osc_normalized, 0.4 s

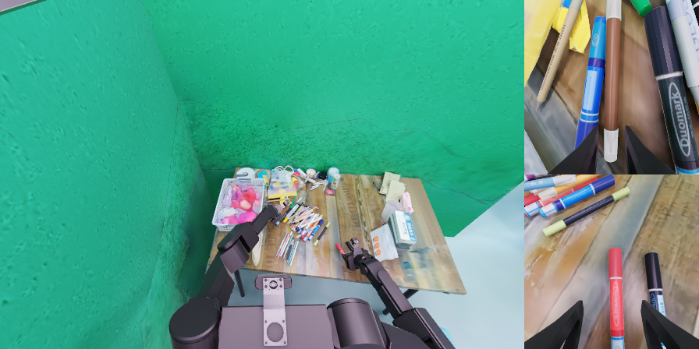R 380 -368 71, 67 21 -71, 30 -95 0, 51. L 655 -30 21, 54 -13 -83, -73 -56 -39, 23. Camera -128 11 1171, 69 1 -73, -1 -100 -3

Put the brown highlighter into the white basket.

[0.000, -0.001, 0.001, 0.000, 0.000, 0.000, -0.04, 0.000, 0.005, -0.019, 0.007, -0.001, -0.002, 0.55]
